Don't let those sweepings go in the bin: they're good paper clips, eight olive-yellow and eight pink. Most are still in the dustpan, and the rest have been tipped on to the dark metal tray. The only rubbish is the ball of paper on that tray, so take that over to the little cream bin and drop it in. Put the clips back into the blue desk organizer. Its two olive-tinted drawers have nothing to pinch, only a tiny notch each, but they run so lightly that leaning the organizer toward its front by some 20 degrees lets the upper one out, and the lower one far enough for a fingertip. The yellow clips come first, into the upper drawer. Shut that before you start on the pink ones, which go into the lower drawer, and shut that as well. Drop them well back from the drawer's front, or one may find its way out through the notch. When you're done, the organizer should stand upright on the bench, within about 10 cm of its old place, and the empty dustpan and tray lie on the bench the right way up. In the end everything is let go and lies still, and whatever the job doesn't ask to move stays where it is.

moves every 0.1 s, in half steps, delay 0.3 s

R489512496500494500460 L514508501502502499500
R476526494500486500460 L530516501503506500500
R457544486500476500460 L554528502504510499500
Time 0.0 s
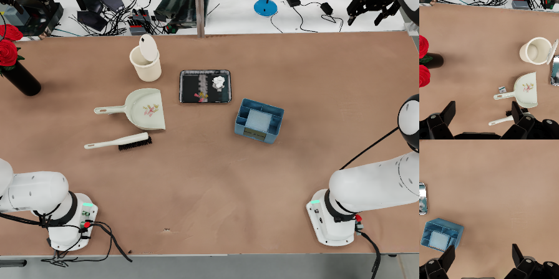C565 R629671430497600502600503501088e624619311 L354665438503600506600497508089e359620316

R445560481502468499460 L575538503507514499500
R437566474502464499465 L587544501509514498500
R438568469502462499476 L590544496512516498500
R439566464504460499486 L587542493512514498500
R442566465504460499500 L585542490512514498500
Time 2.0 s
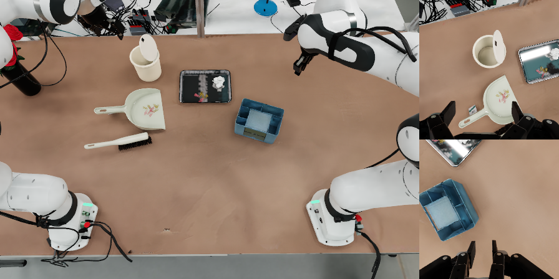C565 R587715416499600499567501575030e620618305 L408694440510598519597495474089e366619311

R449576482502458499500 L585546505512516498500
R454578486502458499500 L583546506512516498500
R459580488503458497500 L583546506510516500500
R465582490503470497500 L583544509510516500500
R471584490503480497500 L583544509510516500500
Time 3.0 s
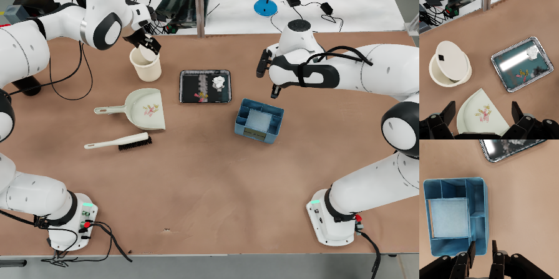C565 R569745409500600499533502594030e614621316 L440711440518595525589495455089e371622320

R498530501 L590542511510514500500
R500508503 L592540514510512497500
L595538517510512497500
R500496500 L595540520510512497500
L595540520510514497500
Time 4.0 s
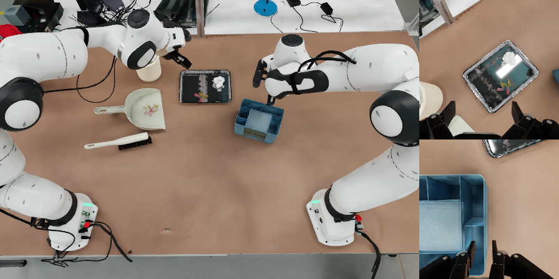C565 R567757409499600500531501595030e612623323 L470729440524592530578500437089e380631334

L588556531512514495500
L583558535510512497500
L582560536510510497500
L579562539509506498500
L576566541506502498500
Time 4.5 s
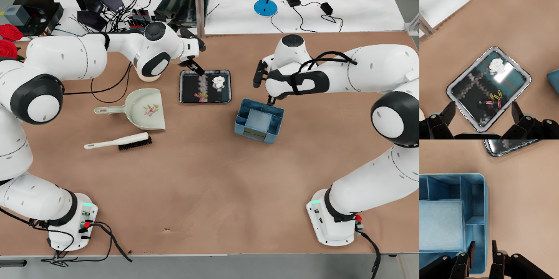C565 R568757409500600500531500595030e612623323 L485739441529590532571502429089e387639343

L573568544
L569570546506498498500
L552550540506498498500
L546546540506498498500
L539540538506498498500
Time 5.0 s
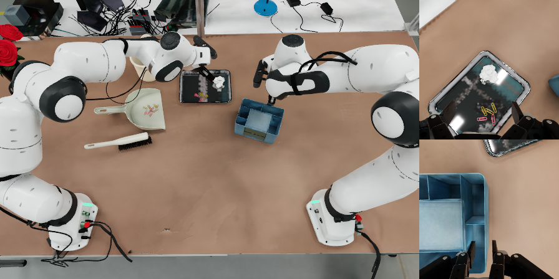C565 R568757409500600500531500595030e612622323 L496752444531590532567503426089e395650350

L536536538506498498500
L532530533507498499500
L528528531507498499500
L524522526506498501500
L522518526
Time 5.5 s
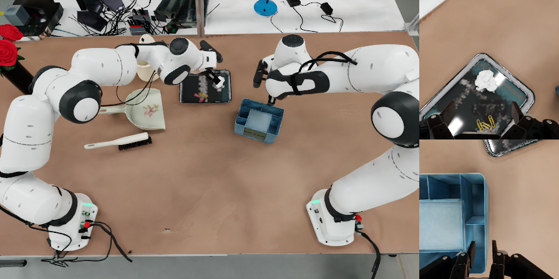C565 R568757409500600500531500595030e612622323 L502761448532589532567502426089e400660354

L519516523
L516516523
L515518521
L514518520
L512512518
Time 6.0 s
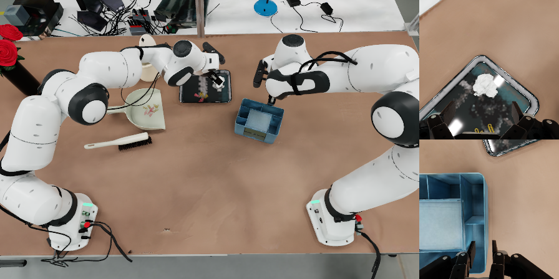C565 R568757409500600500531500595030e612622323 L505766450532589532567502426089e402665355

L510506515
L509502514
L507500512
L506500511
L506500511
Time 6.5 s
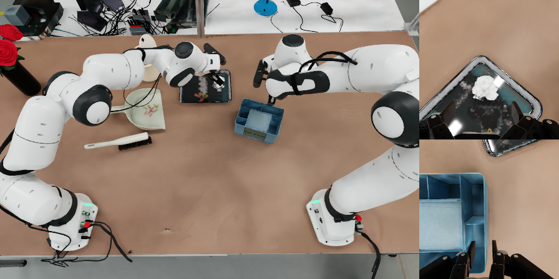C565 R568757409500600500531500595030e612622323 L506768452532589532568502426089e403669356

L504500507
L504500505
hold
hold
hold
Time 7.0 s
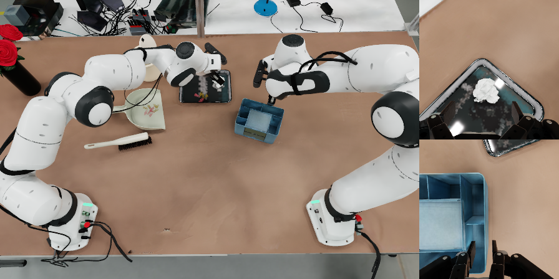C565 R568757409500600500531500595030e612622323 L507768453532588534567504426089e404669356

hold
hold
hold
hold
R498514501 L504518502
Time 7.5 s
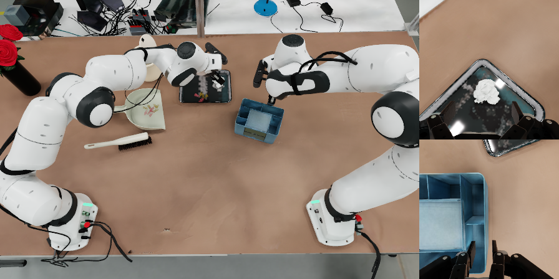C565 R568757409500600500531500595030e612623323 L507768453531589534568504427089e405670356

R498526504 L512536505
R498536504 L512534505
R500542503 L512526505
R501544502 L509512505
R501542502 L508500506
R503536500 L510514512
R503530500 L517532517
R503524500 L521548519
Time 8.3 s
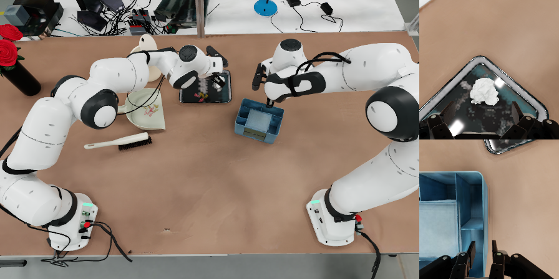C565 R567763409499600500531501595030e611624327 L508773453531589533568504427089e406675357

R504518499 L522556521
R504512499 L523552522
R504506499 L522546523
R504502499500504497470 L517530520502502499460
R504500499500504497470 L513514515502504499460
